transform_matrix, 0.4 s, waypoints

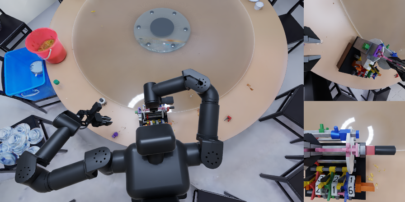R 320 -17 198, 1 -1 -100, -100 -1 -1, 6. L 256 290 219, 0 -64 -77, -87 -38 32, 24. Camera 10 4 1258, 33 -1 -94, -9 -100 -2
right matrix: 0.011 -1.000 0.006 0.320 -1.000 -0.012 -0.009 -0.017 0.009 -0.006 -1.000 0.198; gripper: 0.006
left matrix: 0.501 -0.866 -0.004 0.256 -0.664 -0.381 -0.643 0.290 0.555 0.325 -0.766 0.219; gripper: 0.024

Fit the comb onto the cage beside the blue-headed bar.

right matrix: 0.013 -1.000 0.008 0.322 -1.000 -0.013 -0.009 -0.018 0.009 -0.008 -1.000 0.192; gripper: 0.000
left matrix: 0.500 -0.866 -0.002 0.255 -0.657 -0.378 -0.652 0.291 0.564 0.327 -0.758 0.220; gripper: 0.023
